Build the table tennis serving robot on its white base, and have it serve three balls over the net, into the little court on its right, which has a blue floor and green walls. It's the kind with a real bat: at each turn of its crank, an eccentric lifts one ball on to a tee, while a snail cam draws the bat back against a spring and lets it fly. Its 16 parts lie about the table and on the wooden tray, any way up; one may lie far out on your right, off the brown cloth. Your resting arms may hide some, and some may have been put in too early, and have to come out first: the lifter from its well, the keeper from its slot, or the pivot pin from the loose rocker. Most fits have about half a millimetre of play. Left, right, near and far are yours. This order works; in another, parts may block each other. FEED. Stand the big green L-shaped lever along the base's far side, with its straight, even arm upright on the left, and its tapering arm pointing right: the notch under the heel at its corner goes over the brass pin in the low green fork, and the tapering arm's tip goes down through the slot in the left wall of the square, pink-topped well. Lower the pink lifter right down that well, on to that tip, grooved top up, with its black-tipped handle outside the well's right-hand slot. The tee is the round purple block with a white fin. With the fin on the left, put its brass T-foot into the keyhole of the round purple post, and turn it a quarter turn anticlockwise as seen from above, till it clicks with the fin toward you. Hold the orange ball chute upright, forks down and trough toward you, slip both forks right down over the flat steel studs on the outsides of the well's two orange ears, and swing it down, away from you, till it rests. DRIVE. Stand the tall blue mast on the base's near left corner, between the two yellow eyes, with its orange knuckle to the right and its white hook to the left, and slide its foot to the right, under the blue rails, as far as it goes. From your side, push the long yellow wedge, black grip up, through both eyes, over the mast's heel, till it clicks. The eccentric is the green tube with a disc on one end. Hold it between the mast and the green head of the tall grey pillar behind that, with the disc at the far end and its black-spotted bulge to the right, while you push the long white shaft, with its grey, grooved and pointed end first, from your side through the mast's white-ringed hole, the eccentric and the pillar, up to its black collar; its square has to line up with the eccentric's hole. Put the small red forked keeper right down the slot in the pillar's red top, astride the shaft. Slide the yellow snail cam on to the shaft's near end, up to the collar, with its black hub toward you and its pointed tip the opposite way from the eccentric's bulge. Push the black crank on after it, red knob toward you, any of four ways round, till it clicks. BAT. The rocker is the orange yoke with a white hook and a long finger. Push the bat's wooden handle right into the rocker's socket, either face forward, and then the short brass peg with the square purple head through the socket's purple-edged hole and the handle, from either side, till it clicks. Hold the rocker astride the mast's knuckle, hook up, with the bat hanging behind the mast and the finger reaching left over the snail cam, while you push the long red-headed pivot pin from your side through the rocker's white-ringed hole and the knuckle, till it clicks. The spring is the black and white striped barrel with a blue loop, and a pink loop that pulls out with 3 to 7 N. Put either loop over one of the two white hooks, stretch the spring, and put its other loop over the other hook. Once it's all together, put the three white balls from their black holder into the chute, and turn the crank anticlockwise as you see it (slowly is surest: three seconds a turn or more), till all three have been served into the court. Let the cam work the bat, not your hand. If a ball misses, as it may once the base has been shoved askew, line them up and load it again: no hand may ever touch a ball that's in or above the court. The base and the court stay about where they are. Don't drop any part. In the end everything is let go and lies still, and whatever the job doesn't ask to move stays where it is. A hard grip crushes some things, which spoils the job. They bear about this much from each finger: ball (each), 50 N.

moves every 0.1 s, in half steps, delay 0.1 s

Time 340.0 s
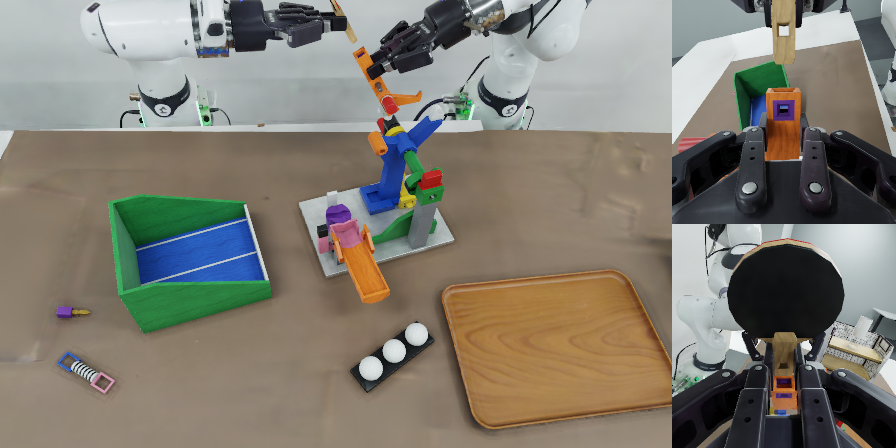C555 R506622431598504518518475405018e377588515 L516643428415543470480526594031e654598518

R512528494
R512528492
R512524492
R508520492
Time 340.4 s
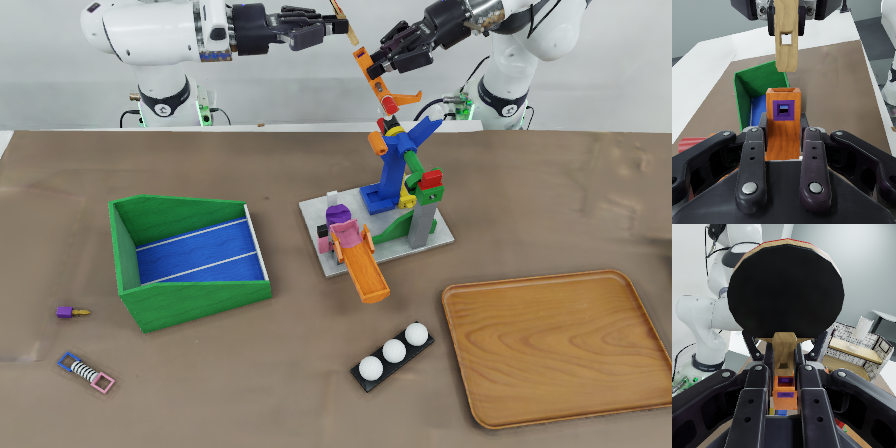C555 R507624431598503518518475405018e378588514 L516643428415543470480526594031e654598518

R506516492
R506514492
R506514492
R506514492
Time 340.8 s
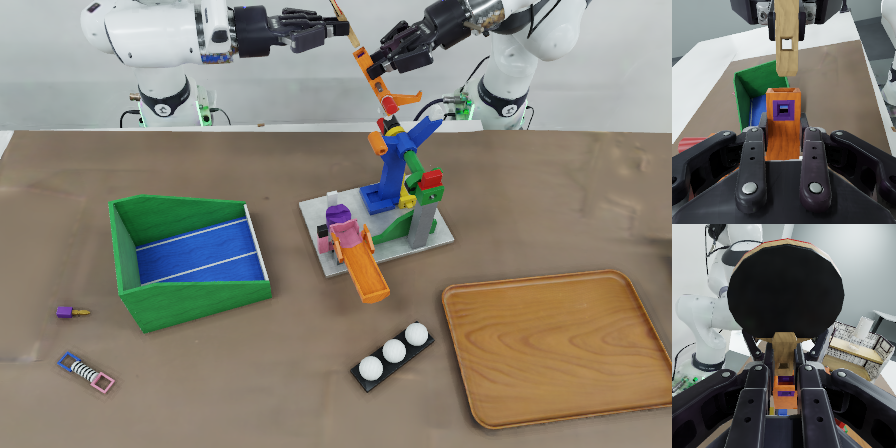C555 R507625431598503518518475405018e378587513 L516643428415543470480526594031e654598518

R506510492
R504504494
R502496496
R502492498
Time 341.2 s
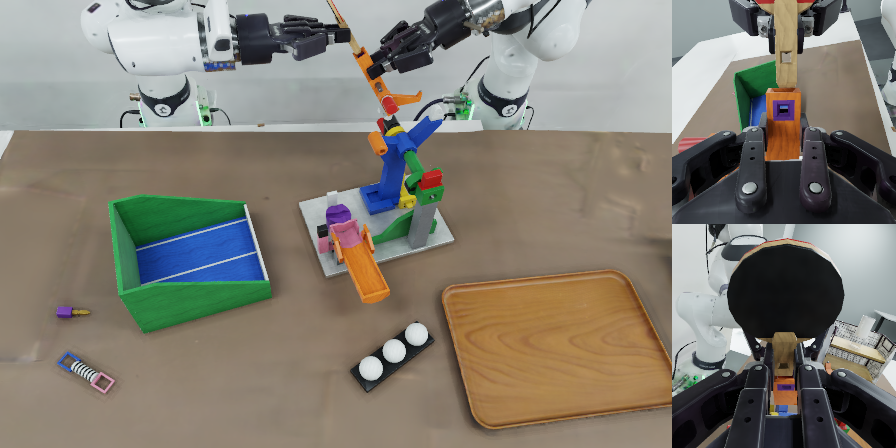C555 R508627430598503519519475405018e380587512 L516643428415543470480526594031e654598518

R500494500
R500496500
hold
hold
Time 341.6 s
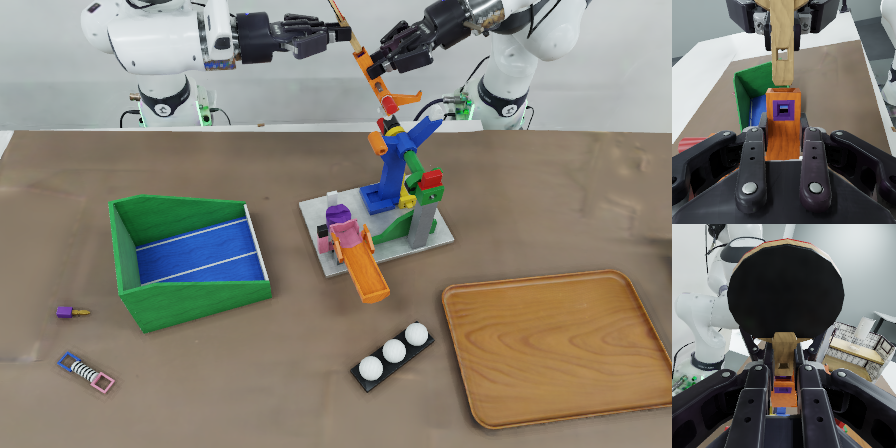C555 R508626430598503519519475405018e380587511 L516643428415543470480526594031e654598518

hold
R500502502
R500504500
R502508500
R502510500
R504512500
R504512500
R506512500
R506512498
R508516498
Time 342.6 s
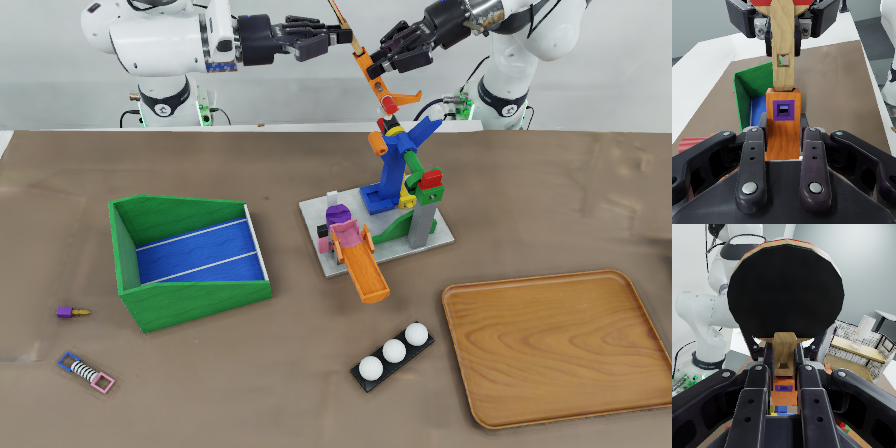C555 R508628430598503519519475405018e380587511 L516643428415543470480526594031e654598518

R510518496
R510518496
R510520496
R510520498
